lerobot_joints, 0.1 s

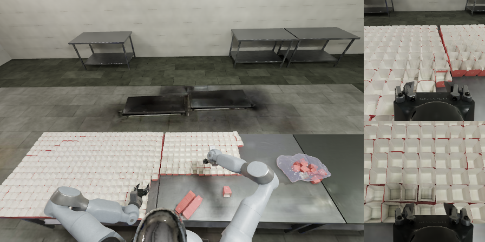R joints 38 56 -108 83 147 -25 31, 616 -250 135, 35 0 -94, 0 -100 0, 67. L joints 154 27 -57 -128 -88 -33 -59, 434 263 134, 82 1 -57, 0 -100 0, 68. Camera -47 -65 1322, 70 3 -72, 2 -100 -2
{"right_j1.pos": 38.4, "right_j2.pos": 56.2, "right_j3.pos": -107.9, "right_j4.pos": 82.6, "right_j5.pos": 147.1, "right_j6.pos": -25.4, "right_j7.pos": 31.1, "right_grip.pos": 65, "left_j1.pos": 153.5, "left_j2.pos": 27.4, "left_j3.pos": -56.5, "left_j4.pos": -128.4, "left_j5.pos": -88.2, "left_j6.pos": -32.5, "left_j7.pos": -58.7, "left_grip.pos": 67}

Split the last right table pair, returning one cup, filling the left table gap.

{"right_j1.pos": 39.6, "right_j2.pos": 55.2, "right_j3.pos": -107.7, "right_j4.pos": 84.9, "right_j5.pos": 147.6, "right_j6.pos": -25.6, "right_j7.pos": 32.0, "right_grip.pos": 67, "left_j1.pos": 154.1, "left_j2.pos": 25.2, "left_j3.pos": -57.1, "left_j4.pos": -130.4, "left_j5.pos": -86.2, "left_j6.pos": -30.9, "left_j7.pos": -59.6, "left_grip.pos": 67}
